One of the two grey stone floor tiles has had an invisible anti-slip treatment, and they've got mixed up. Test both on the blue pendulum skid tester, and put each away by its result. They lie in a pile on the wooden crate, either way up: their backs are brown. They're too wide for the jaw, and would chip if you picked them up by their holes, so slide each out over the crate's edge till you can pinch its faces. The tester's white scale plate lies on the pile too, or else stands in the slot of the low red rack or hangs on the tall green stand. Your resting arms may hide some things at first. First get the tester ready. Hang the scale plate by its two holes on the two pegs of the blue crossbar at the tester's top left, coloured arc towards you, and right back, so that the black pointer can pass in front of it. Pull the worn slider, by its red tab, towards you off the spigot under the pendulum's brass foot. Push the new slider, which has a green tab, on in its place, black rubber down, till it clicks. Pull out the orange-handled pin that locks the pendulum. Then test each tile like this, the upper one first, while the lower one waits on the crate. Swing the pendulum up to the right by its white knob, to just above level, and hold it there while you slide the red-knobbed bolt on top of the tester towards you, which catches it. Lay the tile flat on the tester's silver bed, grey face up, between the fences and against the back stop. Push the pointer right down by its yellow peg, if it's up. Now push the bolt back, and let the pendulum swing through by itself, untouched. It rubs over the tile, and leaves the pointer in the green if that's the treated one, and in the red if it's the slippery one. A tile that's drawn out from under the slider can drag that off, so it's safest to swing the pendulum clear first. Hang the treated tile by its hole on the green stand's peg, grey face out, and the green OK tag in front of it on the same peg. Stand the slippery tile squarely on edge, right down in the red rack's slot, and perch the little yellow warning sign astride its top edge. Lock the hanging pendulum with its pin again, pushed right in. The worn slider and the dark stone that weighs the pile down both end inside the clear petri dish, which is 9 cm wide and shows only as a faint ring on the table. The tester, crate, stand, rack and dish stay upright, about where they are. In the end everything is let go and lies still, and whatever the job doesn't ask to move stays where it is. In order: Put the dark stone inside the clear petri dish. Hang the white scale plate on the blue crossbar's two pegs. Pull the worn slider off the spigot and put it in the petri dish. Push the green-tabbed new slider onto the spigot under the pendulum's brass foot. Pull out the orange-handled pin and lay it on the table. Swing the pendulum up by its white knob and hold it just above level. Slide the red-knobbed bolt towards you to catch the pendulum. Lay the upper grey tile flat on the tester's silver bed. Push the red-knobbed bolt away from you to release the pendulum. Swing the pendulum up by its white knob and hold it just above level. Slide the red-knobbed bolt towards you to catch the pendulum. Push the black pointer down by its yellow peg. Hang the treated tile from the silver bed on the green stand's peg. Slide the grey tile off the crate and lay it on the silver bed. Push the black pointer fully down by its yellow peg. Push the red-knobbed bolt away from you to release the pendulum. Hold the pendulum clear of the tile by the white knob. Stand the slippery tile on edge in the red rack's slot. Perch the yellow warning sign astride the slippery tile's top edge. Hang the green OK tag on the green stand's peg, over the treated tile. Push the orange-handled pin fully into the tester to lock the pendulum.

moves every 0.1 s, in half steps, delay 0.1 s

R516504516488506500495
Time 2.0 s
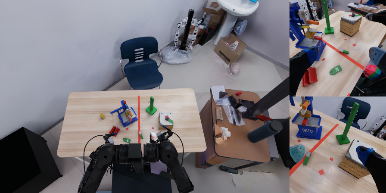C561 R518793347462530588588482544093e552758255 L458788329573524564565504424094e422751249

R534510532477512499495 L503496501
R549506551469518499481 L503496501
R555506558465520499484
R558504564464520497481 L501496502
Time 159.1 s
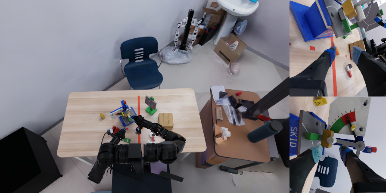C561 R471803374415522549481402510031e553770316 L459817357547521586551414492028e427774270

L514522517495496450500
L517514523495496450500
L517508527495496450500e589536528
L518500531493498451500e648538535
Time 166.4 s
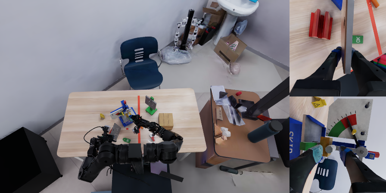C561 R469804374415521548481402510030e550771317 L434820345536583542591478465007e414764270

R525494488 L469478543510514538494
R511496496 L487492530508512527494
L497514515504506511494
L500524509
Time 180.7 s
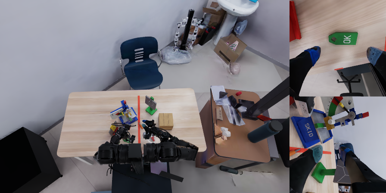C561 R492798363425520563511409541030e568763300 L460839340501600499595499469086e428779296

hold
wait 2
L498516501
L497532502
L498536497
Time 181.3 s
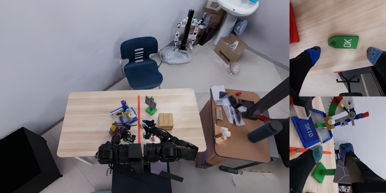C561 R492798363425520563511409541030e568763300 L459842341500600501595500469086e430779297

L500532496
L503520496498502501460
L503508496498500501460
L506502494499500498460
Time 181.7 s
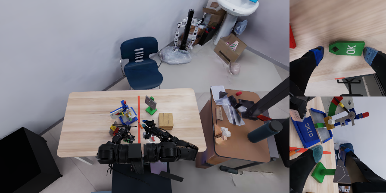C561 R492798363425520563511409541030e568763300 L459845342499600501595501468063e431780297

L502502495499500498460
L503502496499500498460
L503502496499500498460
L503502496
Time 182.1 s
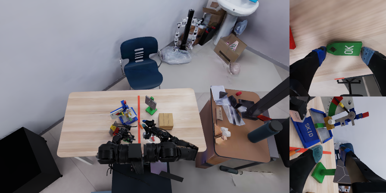C561 R492798362425519563512410541030e570761298 L460845341500600501595500468063e430779297

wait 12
R515502485494506506500 L501478497
R529504470488512511500 L501454497
R552506453479518516500 L497448502514514504490
R564502446473524522500 L491458509527528508490
R571496447471524523500 L495470503533536509490
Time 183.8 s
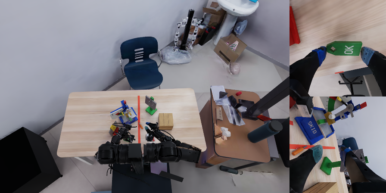C561 R502799356432520570527417550030e573756295 L460838341499600508592504461063e427778295

R570490449470522524500 L501474506534538508490
R571484458471524523500 L506476510534538508490e465482487
R569480464471524521500e524428486 L510474513534538508490e470482492
R563476469469522522500e520424498 L514472517537536509490
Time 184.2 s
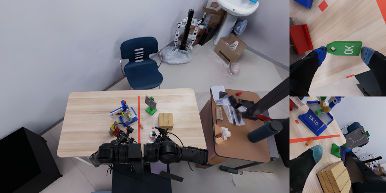C561 R517796348441525577550436559030e579743291 L461833343500595532578520441063e421776292

R561474473471522521500 L518470520537534509490
R551474476472520520500 L524468523537534509490
R542474481473518517500 L529466527539534508490
R521484488484508509500 L534466532539534508490
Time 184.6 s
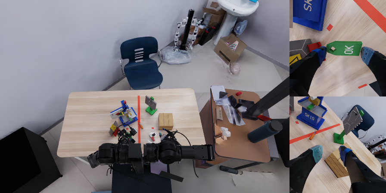C561 R528790345450532580568457559030e581729294 L466827348506583555562541432063e418774291

R502494492 L534466536539534508490
R497500495 L537464541540532510490
L539458549543530511490
L541460553543528511490
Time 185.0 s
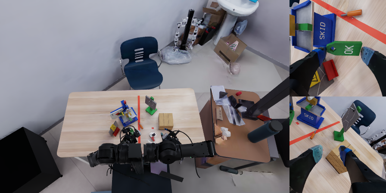C561 R529790344450534580568458560030e581725297 L474821355517566573543561434063e419774293

L547458556543528511490
L546456561544528512490
L549454567544528512490
L547454572545526514490e527510533
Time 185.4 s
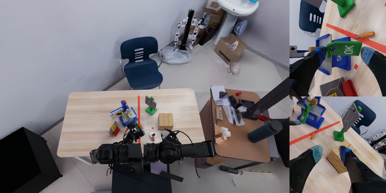C561 R529790344450534580568459560030e581725297 L484813365530545584526581447063e422775299

L546452575545526516490e531508535
L540452581544524517490
L535448591544522517490
L533448592545520519490
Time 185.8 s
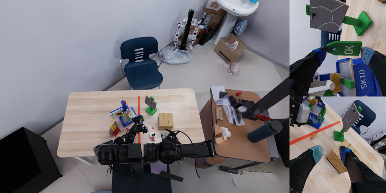C561 R529790344450534580568459560030e581725297 L494804379543524587509595469063e427776307

L530450591545520519490
L525462578534516515490
L520472564525510511490e536494535
L520484544513504507490e535500522
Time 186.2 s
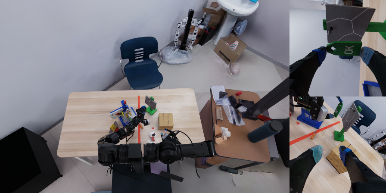C561 R529790344450534580568459560030e581725297 L501798394553509584497600491063e434774317

L515488535505498502490
L506488524
L499488514
L496490509
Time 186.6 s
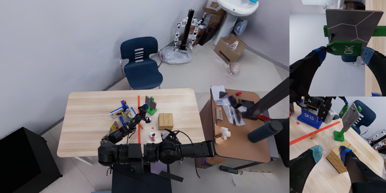C561 R529790344450534580568459560030e581725297 L502798396553509584497600491063e437774319

L496490509
L495490507
L495490507
L497492506
L499496503
L499496503
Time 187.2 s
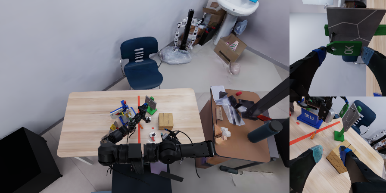C561 R529790344450534580568459560030e581725297 L502797397553508585496600492063e437774319

hold
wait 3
L505500502
L509498504
L512496505
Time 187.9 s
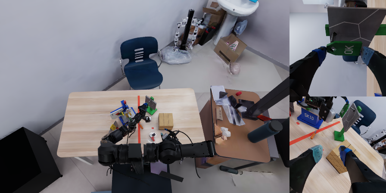C561 R529790344450534580568459560030e581725297 L503796398552508585497600493063e438774319

L510496506
L506500503
hold
hold
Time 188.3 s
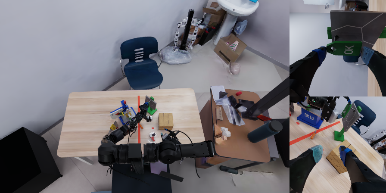C561 R529790344450534580568459560030e581725297 L504796398553507585497600493063e439774320

hold
L501504502
L503506505
L502504503
hold
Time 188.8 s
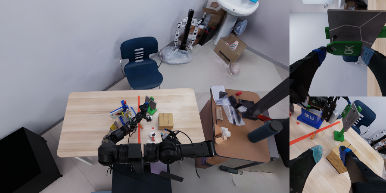C561 R529790344450534580568459560030e581725297 L504797399552509585496600493063e440774320

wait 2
L502498499
L503498501
L505498502
L506498503
L505500504
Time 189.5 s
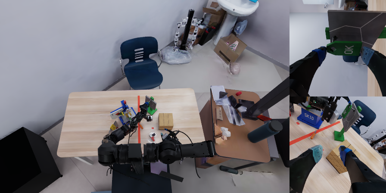C561 R529790344450534580568459560030e581725297 L505796399552508585496600493063e441774321

L503500505
L502500503
hold
hold
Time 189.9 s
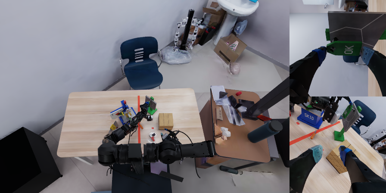C561 R529790344450534580568459560030e581725297 L505796400552508585496600493063e442773321

hold
L505500504
L507500508
L508500510
L506500510
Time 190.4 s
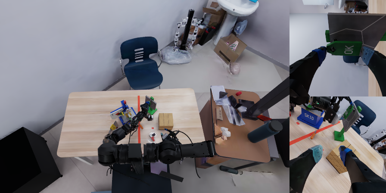C561 R529790344450534580568459560030e581725297 L507796401553508585496600493063e443773322

L504500507
hold
hold
hold
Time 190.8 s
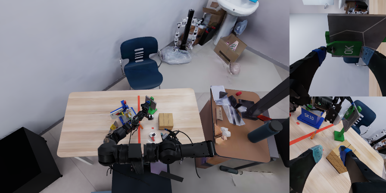C561 R529790344450534580568459560030e581725297 L507796402552508585496600493063e444773323

L503502505
L507504508
L506502506500500500520
L501500502500500500520
L498500501500500500517
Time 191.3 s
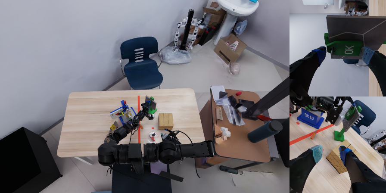C561 R529790344450534580568459560030e581725297 L508797403553508585496600493080e445773323

hold
hold
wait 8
R487518510497504502500 L489500481
R475536516492508502500 L476498461
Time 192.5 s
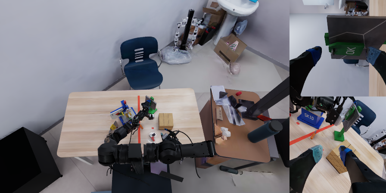C561 R528791343450536579568460561030e581729295 L508796403552507585496600494082e443773322

R458554531489512504500 L467494445498500501500
R448564543488514502500 L466490439495500503500
R440570549485518506506 L463464443483498503500
R439574550483518510506 L460444445472496504500
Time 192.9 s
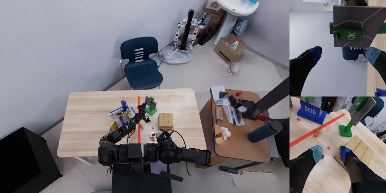C561 R517806350458545579576469557033e575750288 L498792392550517585494599484082e430773316

R437576547482516512506 L453438444469492494500
R437578547482514512500e424602503 L447448442469488490500
R435578548480512513500e419590515 L440486437470484480500
R435580548480512513500 L438502438476480470500
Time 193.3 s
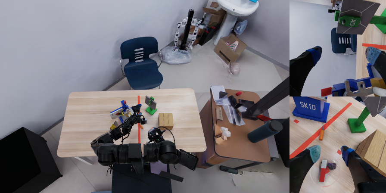C561 R504823358461553576583485553037e561769288 L487784381544529585507593465082e419771307

R439574550484508511500 L438528438482480464500
R437576547482504512500 L439536445489480460500e469494412
R449562540487504510500 L448538451494486460500e477492421
R460546536493504508500 L453534457496488463500
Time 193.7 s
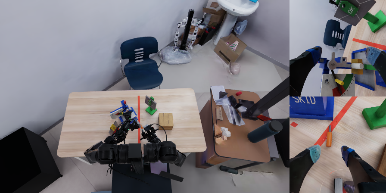C561 R493836365460558571586497551037e549778294 L476789372541521589538585462082e414770295

R479526521496502505500 L470522475496492481500
R492508511 L489516488495498496500
R498498505 L501504497
R498496505
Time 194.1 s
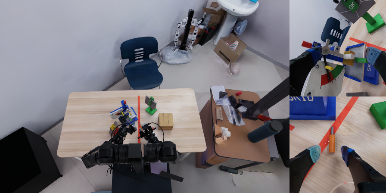C561 R492839366460558571587499550037e544780296 L473791370540520589543582462082e412769290

R498498505 L499504498
R498498505 L499504498
R497498504
R497498502
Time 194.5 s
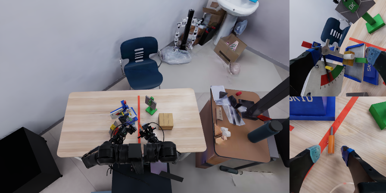C561 R492839367460558571587499550037e544780297 L473791370540520589543582462082e412769290

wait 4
R494510510500498500500
R488522523500496500500
R491528521
R497530511
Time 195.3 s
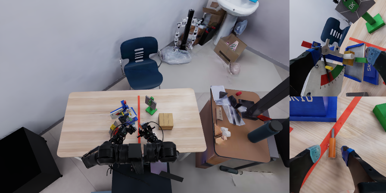C561 R490842370458558570586499552037e541780300 L473791370540521589543582462082e412769290

R503522501497498499463
R502508499497498499463
R502500503502500499476
R503500501502500499488
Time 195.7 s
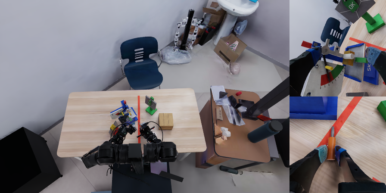C561 R489844370457558569585500553013e539781301 L473791370540521589543582462082e412769290

R503500501500500500488
R503500501500500500488
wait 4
R500476500 L496514481495512491500
R500452500 L493528463490524483500
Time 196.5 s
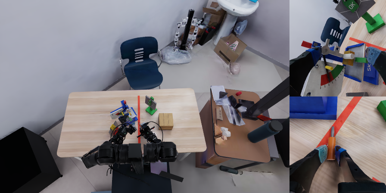C561 R489843370457559568585500553013e541780300 L474792369544520587544580459082e411767289

R506440483507494496490 L488546454487530480490
R514450460509486491490 L493548454487534477490
R524448448509484488490 L496550456485536477487
R524438445510484490490 L500552459483536477493
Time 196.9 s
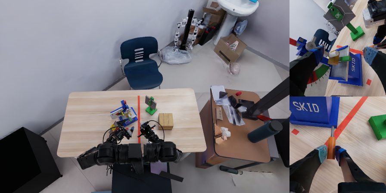C561 R492831366455557569581492558013e549777297 L473799360567517572545568442069e407764288

R509424463506492494490 L503548464483536477491
R492418482500502500490 L503544469485536477494
R465404503498510508490 L499536473483536477500
R447398511495514512490 L491532475481536478500
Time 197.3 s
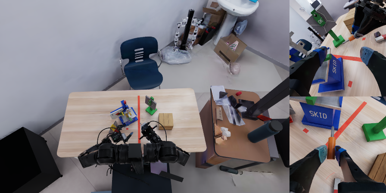C561 R491817361456558569580490559013e555775295 L473808352586511550537553424061e408765291

R438400521493514513490 L491518489489520488500
R432398526496514514490 L499510498496506497500
R445430528498510508490e434526525 L507502496
R454454528499506507490e437522519 L508500498
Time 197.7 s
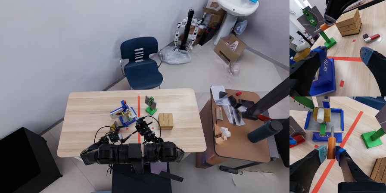C561 R480799366460558571586497551013e548778300 L471810351590509543534547419061e410767294

R473482529497504504490 L507500496
R482494533 L507500496
R491500521 L505500497
R495500507
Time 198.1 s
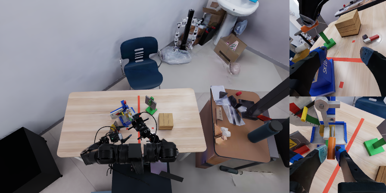C561 R476797371460558571587498549013e540780303 L471810351590509542534547418061e410767295

hold
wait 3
R496500505
R493500508498498501490
R491500509
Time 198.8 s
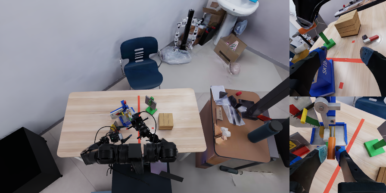C561 R475797372460558571587499550013e539780304 L471810351590509542533547418061e410767295

R494498510501498502490
R496500505
hold
hold
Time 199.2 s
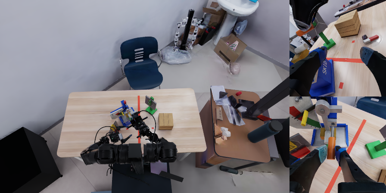C561 R474798373459558570586500551013e539780305 L471810351590509542533547418061e410767295

hold
R497496504
R497494506
R497496506
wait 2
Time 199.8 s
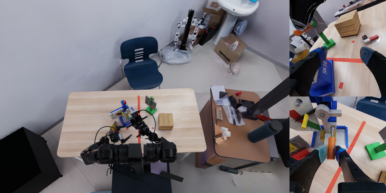C561 R474797374459557571586500551013e538780306 L471810351590509542533547418061e410767295

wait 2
R498500501
R496500505
R495500507
R494500510
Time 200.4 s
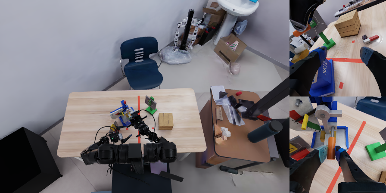C561 R473797374459558570586500551013e537780307 L471810351590509542533547418061e410767295

R494500510
R494500510
R497500506
hold
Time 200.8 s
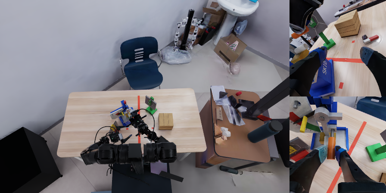C561 R472797376459558570586500551013e536780308 L471810351590509542533547418061e410767295

hold
hold
R495498507
R490498515
R489498518
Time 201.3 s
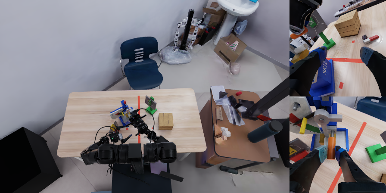C561 R472797377459558570586500551013e535780309 L471810351590509542533547418061e410767295

R492498514
R493498513
R492498511
R495498507
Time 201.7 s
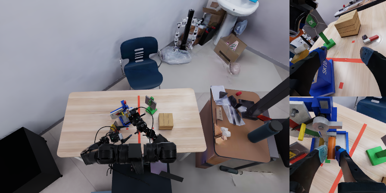C561 R470797380459558570586500551013e534779311 L471810351590509542533547418061e410767295

R497498504e504496511
R497498504e506496510
R501496506
R501496506
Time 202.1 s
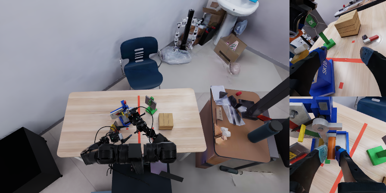C561 R470797380459559570586501550013e534779312 L471810351590509542533547418061e410767295

R501496506
R501496506
R501496506
R501496506
R501496506
R501496506
R501496506
R501496506
R501496506503500498516
R501496506503500498516
R500498504504500500513
R501504497
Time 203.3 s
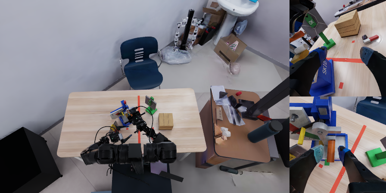C561 R470796381459557571586500551027e534779313 L471810351590509542533547418061e410767295

R501506497
R501504497
R501504497
R511490482
R518476467
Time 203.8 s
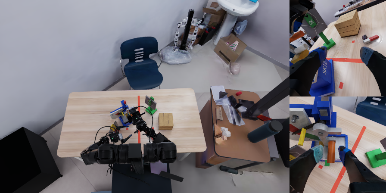C561 R470796380458557571586499551027e535779312 L471810351590509542533547418061e410767295

R523466460
R525466459
R515480473
R505492488
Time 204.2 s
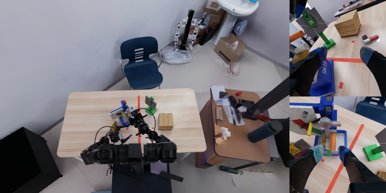C561 R474789373458557571586500551027e539779310 L471810351590509542533547418061e410767295

hold
hold
hold
hold
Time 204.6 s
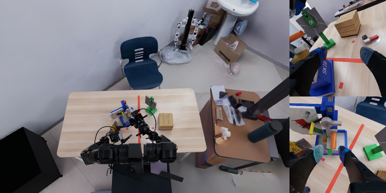C561 R474790373458557571586500551027e539779309 L471810351590509542533547418061e410767295

hold
hold
hold
hold
